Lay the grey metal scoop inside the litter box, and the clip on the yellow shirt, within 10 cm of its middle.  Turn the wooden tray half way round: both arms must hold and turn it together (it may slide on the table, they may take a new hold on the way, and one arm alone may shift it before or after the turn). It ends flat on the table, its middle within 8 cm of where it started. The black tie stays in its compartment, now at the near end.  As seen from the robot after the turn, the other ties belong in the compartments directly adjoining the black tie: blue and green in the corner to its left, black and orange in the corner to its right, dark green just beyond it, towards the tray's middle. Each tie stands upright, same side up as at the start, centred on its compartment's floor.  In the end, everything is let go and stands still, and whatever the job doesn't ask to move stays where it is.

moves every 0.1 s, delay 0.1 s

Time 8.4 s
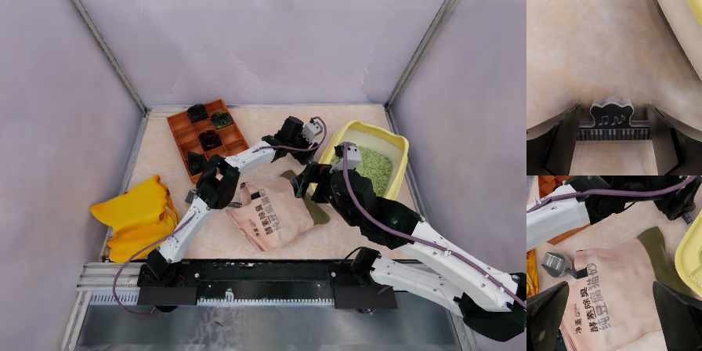C560 R527656337464539584589541519089 L537714403569559543553500415067

L501499503
L501499503
L501499503
L500499503
L500498502
L500498502
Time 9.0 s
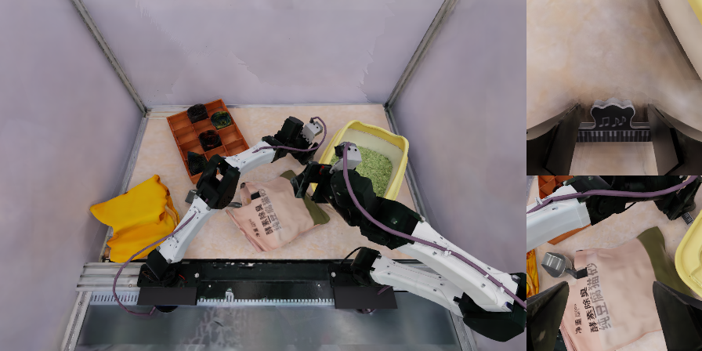C560 R527656337464539584589541519089 L537714403569558544554501416067

L500498501
L501498501
hold
L501498500
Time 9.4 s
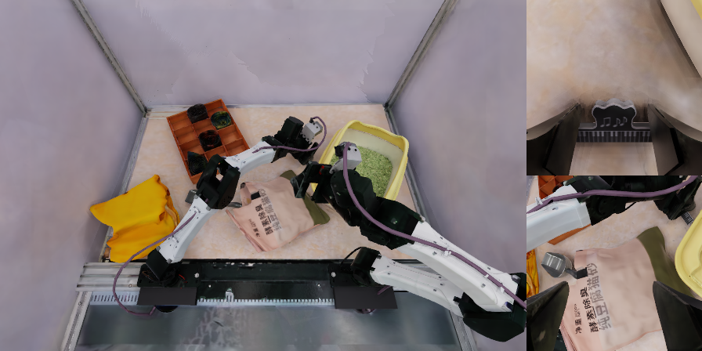C560 R527656337464539584589541519089 L537714403568558545554501416067

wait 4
L501498500501500500460
L501498500501500500460
L501498500501500500460
L500499500500500500460
